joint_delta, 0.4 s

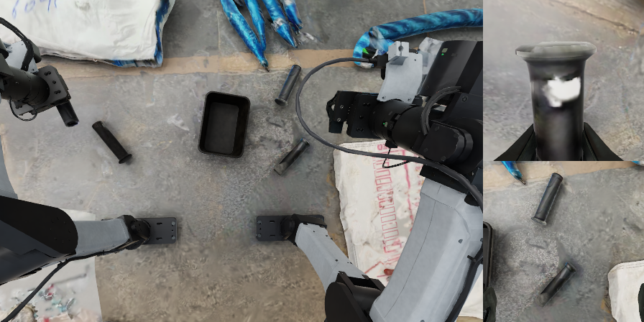R joints -11 76 95 -83 -5 -8, 275 -251 292, 44 0 -90, -2 -100 -2, 95. L joints 24 101 83 -63 0 0, 329 361 121, 15 7 -99, 41 -91 0, 29. Camera 150 7 714, 6 -11 -99, 0 -99 11

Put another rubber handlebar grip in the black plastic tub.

R543460409541552608490 L400427427505493455487
